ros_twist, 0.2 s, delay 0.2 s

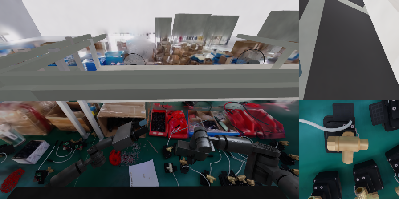R 333 -231 156, -3 0 -100, 24 97 -1, 72. L 385 20 421, 26 -91 32, 89 10 -44, 73. Base. Camera 71 -2 837, 78 0 -62, 0 -100 0

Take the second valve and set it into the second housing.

finished: true
